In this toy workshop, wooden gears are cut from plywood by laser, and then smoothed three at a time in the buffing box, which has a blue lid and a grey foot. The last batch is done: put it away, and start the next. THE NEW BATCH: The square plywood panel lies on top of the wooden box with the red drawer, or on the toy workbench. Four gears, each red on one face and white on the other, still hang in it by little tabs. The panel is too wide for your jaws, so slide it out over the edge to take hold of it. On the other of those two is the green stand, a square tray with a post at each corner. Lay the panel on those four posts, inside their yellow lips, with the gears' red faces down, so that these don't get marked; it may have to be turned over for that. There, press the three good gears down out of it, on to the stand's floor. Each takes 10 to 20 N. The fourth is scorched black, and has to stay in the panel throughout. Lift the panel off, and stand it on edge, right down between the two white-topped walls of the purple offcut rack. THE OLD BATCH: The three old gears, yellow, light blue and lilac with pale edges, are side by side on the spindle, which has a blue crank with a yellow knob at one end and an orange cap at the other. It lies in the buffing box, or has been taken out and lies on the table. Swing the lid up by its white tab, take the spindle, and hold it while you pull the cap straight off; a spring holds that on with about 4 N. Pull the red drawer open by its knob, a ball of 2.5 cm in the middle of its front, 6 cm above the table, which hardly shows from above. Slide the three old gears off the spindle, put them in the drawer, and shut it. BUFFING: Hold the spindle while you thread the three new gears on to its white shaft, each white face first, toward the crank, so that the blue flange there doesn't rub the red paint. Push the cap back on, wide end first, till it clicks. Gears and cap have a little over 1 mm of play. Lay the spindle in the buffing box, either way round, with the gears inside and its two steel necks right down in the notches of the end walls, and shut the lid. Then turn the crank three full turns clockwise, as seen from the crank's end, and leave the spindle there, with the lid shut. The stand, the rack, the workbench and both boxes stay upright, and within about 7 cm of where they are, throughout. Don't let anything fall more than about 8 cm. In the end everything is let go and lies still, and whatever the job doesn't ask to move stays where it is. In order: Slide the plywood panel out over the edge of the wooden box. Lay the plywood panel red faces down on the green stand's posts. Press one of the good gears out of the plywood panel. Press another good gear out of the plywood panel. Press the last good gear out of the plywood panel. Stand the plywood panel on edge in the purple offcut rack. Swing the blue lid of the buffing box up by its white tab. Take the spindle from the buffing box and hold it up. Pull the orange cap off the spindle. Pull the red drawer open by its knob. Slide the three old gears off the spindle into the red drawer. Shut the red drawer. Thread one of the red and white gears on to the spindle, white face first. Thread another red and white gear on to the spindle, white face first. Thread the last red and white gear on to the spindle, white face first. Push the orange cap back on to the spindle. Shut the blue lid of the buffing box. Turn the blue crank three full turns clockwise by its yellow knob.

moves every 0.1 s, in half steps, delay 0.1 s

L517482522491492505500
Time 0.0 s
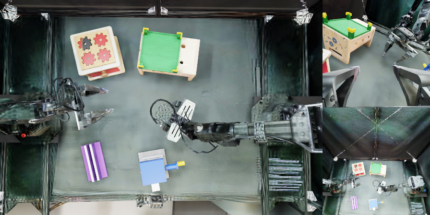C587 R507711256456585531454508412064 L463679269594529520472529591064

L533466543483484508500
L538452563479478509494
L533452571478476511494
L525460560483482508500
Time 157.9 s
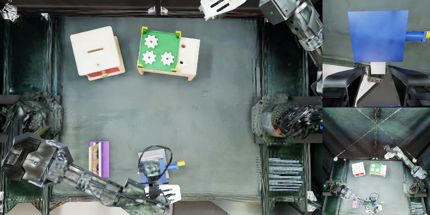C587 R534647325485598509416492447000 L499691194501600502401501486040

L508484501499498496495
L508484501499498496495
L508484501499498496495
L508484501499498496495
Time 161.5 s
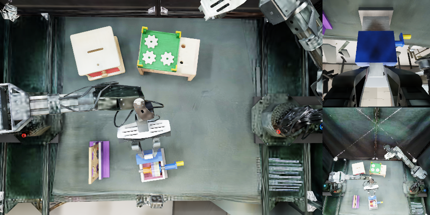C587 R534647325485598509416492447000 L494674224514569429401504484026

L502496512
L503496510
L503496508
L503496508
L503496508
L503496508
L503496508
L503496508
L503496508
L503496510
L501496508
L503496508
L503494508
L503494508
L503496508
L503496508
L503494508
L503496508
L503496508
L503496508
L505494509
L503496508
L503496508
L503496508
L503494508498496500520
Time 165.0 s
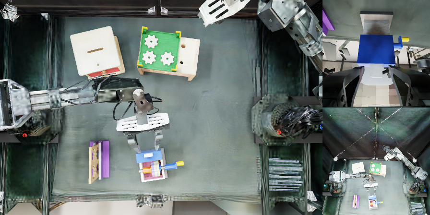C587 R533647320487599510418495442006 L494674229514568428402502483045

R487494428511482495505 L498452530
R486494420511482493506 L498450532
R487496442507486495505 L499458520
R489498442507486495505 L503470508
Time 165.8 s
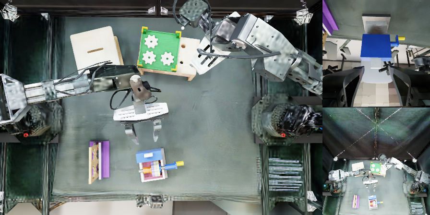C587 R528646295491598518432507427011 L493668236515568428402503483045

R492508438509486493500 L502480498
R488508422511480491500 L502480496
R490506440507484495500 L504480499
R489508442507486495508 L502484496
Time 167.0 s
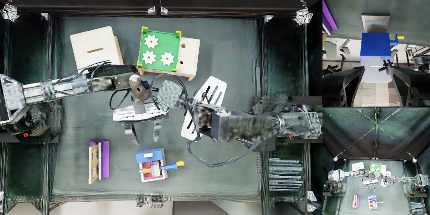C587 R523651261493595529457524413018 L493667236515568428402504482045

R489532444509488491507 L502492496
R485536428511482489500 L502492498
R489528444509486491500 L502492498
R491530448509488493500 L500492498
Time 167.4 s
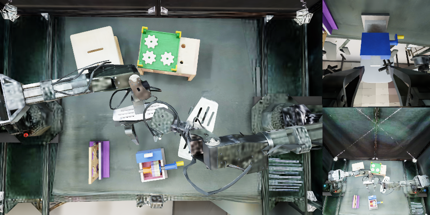C587 R521655250495594533466529411025 L493667236515568428402504482045

R487532446509488493500 L500492498
R483538429509482493500 L500492498
R489526448507488495500 L502492498
R487524448508488497508 L500492498
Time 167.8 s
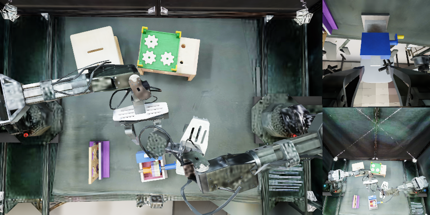C587 R520661240496593537476535409025 L493667236516568428402504482045

R483528443508488497508 L500494498
R481536429509484495500 L500494498
R487526446506488497500 L500496498
R487526448508488497500 L500496498
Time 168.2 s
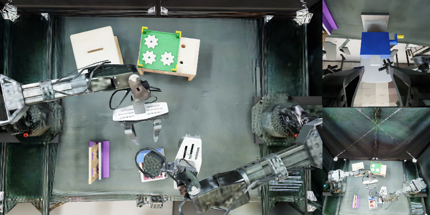C587 R518667230496592540484539409032 L493666236516568428402504482045

R485530444508486497500
R482540433511484495500
R489526448506488497500
R488526450506488497507
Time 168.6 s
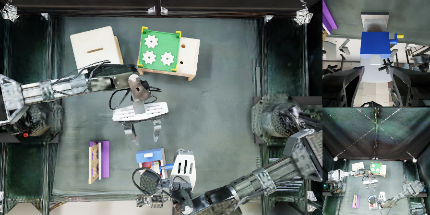C587 R516673221495590544494543410032 L493666236516568428402504482045

R485532444508488497507
R485540431509484495500
R491526448506488497500
R490526454506488499500
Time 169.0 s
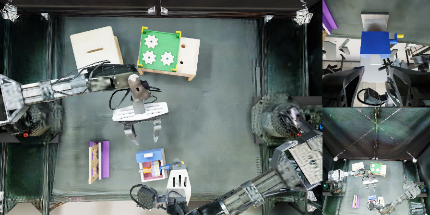C587 R515680211495588547502547412039 L493666236516568428402504482045

R487528460506488499500
R487532460506488497500
R491526459506488499500
R493516473504492501500
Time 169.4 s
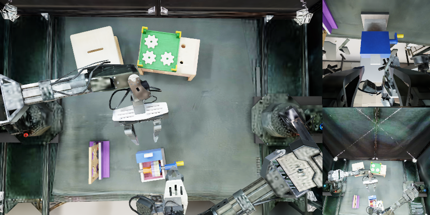C587 R513686205494587549508549413039 L493666236516568428402505482045

R496514487
R494514499
R494516503
R497520506
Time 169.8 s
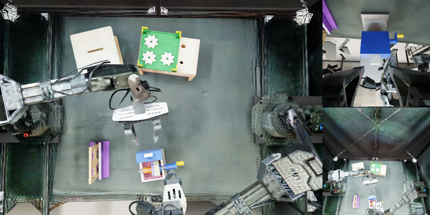C587 R512688202492587549511550414039 L493666236516568428402505482045

R499518508
R499518510504500499500
R499518510
R499514510
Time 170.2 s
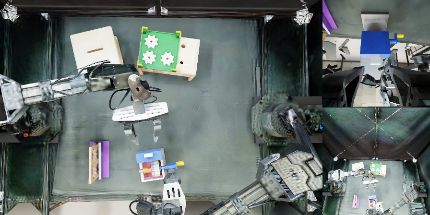C587 R512691202492587549512550414039 L493666236516568428402505482045

R501508510
R499504510
R499502506
R499502508
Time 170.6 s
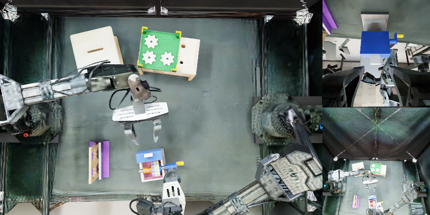C587 R512693202492587550513550414039 L493666236516568428402505482045

R499502506
R499502506
R499500506
R499500506
R499500506
R499500506
R499502506
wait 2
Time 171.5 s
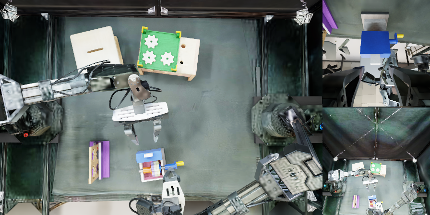C587 R512693203492586550512551415039 L493666236516568428402505482045

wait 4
R501510506
R500522512
R496530518
R495528520
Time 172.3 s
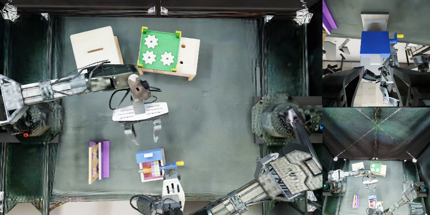C587 R512696205493586551512551415039 L493666236516568428402505482045

R495526520
R495526520
R496516512
R497506506
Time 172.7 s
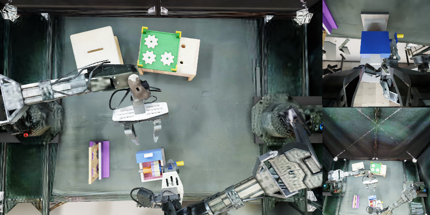C587 R512701208493586551512551415039 L493666236516568428402505482045

hold
hold
R498494500500498502461
R498496498500500502461
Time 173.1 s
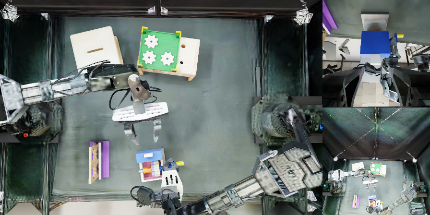C587 R512702209493586551512551415032 L493666236516568428402505482045

R500494498500500502475
R500496498498500502484
R498494498498500502484
R500494498500500500484
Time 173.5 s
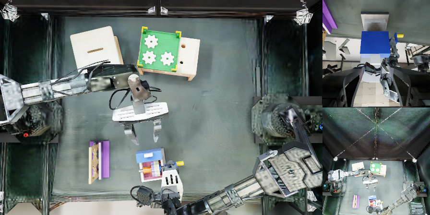C587 R512702209493586551512551415017 L493666236516568428402505482045

R500468498
R498440498
R501418496498498504490 L485508504510502499500
R502404496497498508490 L469514508523504495500
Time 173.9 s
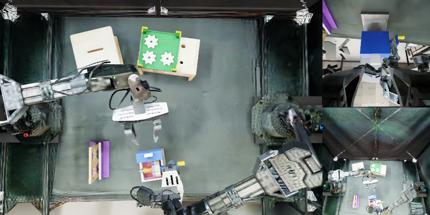C587 R512699209494585552512552416017 L493666236516568429402505482045

R521404497496500512490 L460516513529508492500
R536410499498500516490 L458516515531510492500
R541426497498500516490 L464514512527508493500
R551436496498500518490 L470512514525508493500
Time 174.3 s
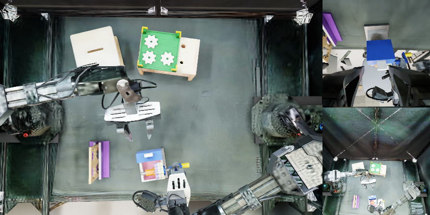C587 R515685210490585551508552415017 L487667239518578440402512486045

R559440498499500520490 L474510515525508491500
R562438502499500522490 L474510517527510491500
R543458497500498514490 L483506510519508494500
R540458499500498514490 L485506510517508494500
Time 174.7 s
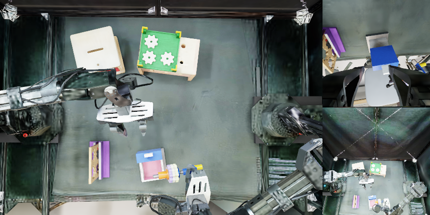C587 R525675211482584551501552415017 L484667242521585451402520492045

R550454504500502518490 L484506514521508493500
R560442506499502522490 L482504518526510489500
R542460499500500514490 L487506510517508494500
R542460501502500514490 L488504513517508494500
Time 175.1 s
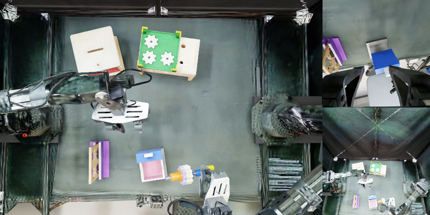C587 R533666212474582551494552415017 L482666244525589461403526498045

R547456510502502518490 L490502517521508493500
R559444510501502524490 L488500519526510489500
R542462503502498516490 L491504511517508492500
R539462507502500518490 L492502513519508492500
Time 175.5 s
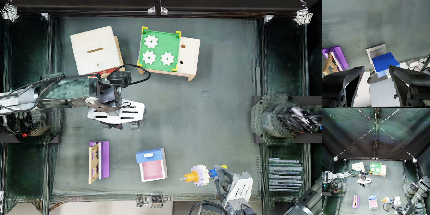C587 R541658214466578552486551415017 L481664247529591470405532505045

R544456516503502523490 L492500517523510491500
R550448519503504527490 L492496517526512489500
R549446525502504531490 L493494521530514488500
R546446532503504537490 L495492526532516486500
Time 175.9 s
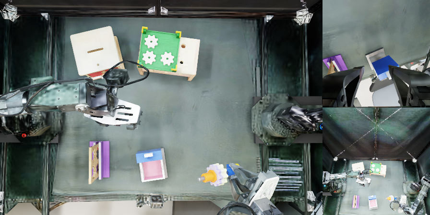C587 R548650217457573553477548415017 L480662250535592480408538513045

R531462524505502527490 L496496518525512491500
R517470528506502529490 L497496520527512491500
R507474539506506535490 L497492522532514488500
R491480551505506541490 L499486526538518485500
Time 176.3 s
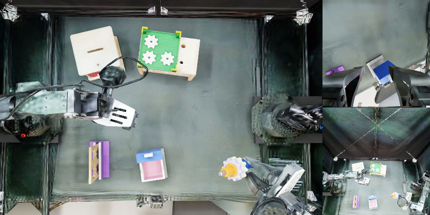C587 R554641224445563555465543417017 L480658253541591492413542526045

R478488558507506541490 L500486528540520485500
R458502559507506539490 L501492526538518489500
R446510558507506537490 L503492525536516490500
R449512550506504529490 L503498521529514494500
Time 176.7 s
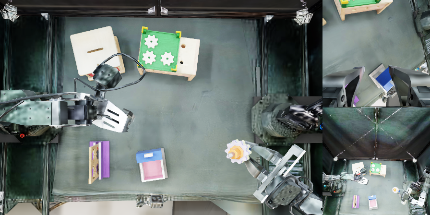C587 R550639235434548558452533419017 L480653258551586506421544542045

R446516545507504525490 L504498519529514496500
R440522545507504525490 L504500519529514496500
R435526548507504523490 L505498521531514494500
R456516531506502515490 L504502513521510497500
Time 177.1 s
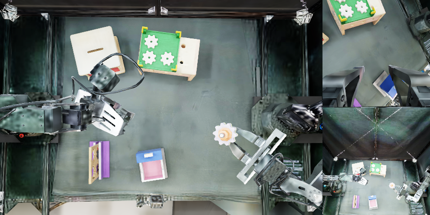C587 R541641245429536561444524420017 L481650261556581516426540554045

R454520526506502513490 L504502515520510499500
R444526529508500515490 L506502517526512499500
R432532542508502517490 L508498519531514496500
R454522528507502511490 L506504513522510499500
